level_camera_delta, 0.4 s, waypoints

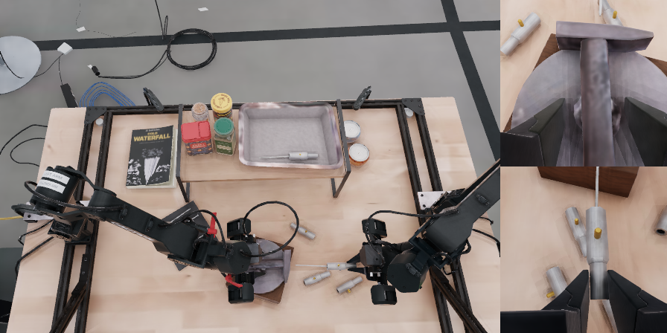R 240 964 185, -63 78 0, -1 -1 100, 12. L 22 980 193, 68 73 4, 4 1 -100, 42. Camera 1046, 0 91 42, 100 0 0

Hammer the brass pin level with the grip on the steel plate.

R500500500500500500488 L501502499500500500458
